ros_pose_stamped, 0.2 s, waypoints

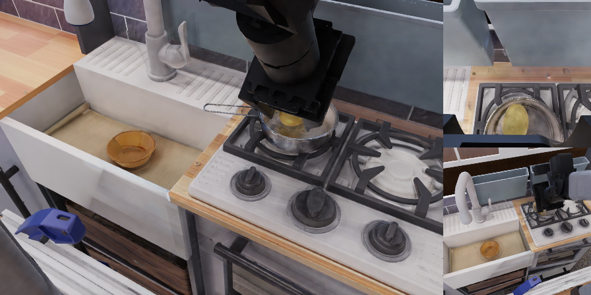R 361 -43 43, 63 1 -78, 0 -100 -1, 48. Camera 11 -155 351, 61 37 -70, 50 -87 -3
pose: {position: {x: 0.3607, y: -0.0429, z: 0.0431}, orientation: {x: -0.943, y: 0.001, z: -0.334, w: 0.006}}
gripper: {position: 0.0476}

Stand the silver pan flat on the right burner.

pose: {position: {x: 0.3748, y: -0.0459, z: 0.1069}, orientation: {x: -0.929, y: -0.002, z: -0.370, w: -0.001}}
gripper: {position: 0.0482}
